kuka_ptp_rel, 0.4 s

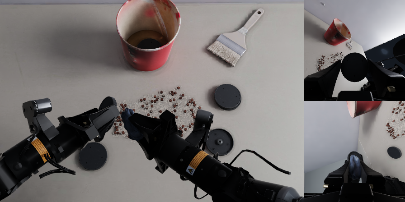R joints 64 78 -28 22 -35 91, 211 25 241, 61 76 -19, -35 4 -94, 27. L joints -27 60 -19 41 -26 -89, 237 95 236, 68 -68 -28, -24 -57 79, 73. Camera -2 -8 850, 40 1 -92, 0 -100 -1

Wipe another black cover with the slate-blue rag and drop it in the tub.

R: PTP_REL {A1 -4.28, A2 -1.84, A3 -0.19, A4 -15.28, A5 5.03, A6 -9.97}
R: GRIP(0.0)
L: PTP_REL {A1 0.20, A2 0.90, A3 1.29, A4 6.05, A5 0.06, A6 11.19}
L: GRIP(32.4)
